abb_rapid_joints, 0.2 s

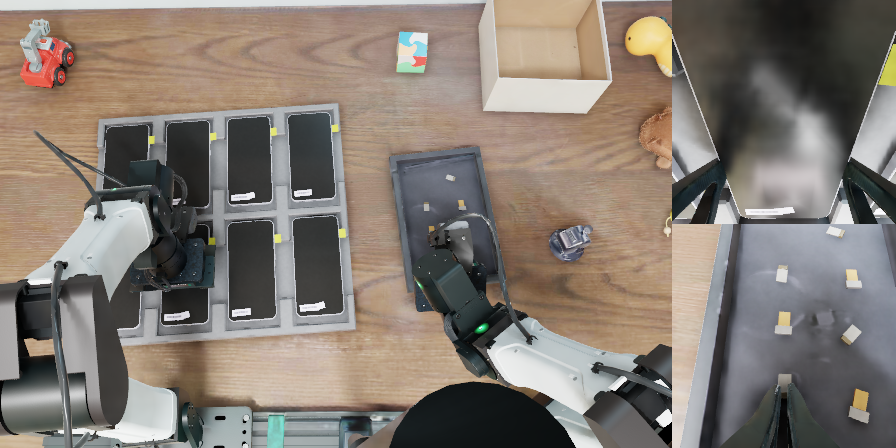R joints 38 78 15 10 21 25, 253 -135 20, 67 5 -74, 9 -100 1, 7. L joints 4 95 48 -50 0 2, 224 269 21, -11 -1 -99, 6 -100 0, 76. Camera 18 15 885, 33 1 -94, 0 -100 -2
T_ROB_R: MoveAbsJ [37.8,78.4,15.3,10.4,21.1,25.3], vmax, fine, tool0;
T_ROB_R: g_MoveTo 6.7;
T_ROB_L: MoveAbsJ [3.7,94.8,48.2,-50.1,0.1,1.6], vmax, fine, tool0;
T_ROB_L: g_MoveTo 76.0;

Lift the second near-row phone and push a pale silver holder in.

T_ROB_R: MoveAbsJ [37.1,74.0,18.3,3.6,20.4,24.2], vmax, fine, tool0;
T_ROB_R: g_MoveTo 0.0;
T_ROB_L: MoveAbsJ [3.5,92.5,51.2,-55.2,0.2,0.7], vmax, fine, tool0;
T_ROB_L: g_MoveTo 60.4;
